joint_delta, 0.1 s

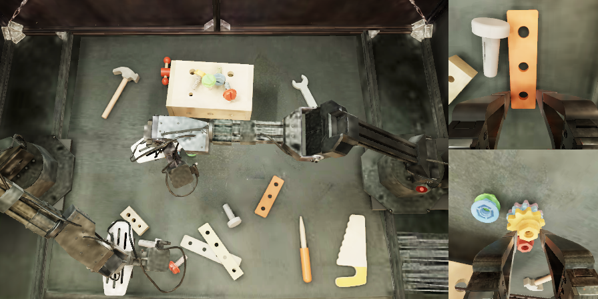R joints -3 53 -50 -8 82 -119, 64 127 49, 14 8 -99, -45 89 1, 29. L joints -39 9 34 0 46 -38, -204 217 14, 0 -1 -100, -100 2 0, 30. Camera -221 -16 932, 30 0 -95, 0 -100 0

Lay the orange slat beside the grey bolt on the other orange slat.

R499499507502500494521 L500500500500500500470
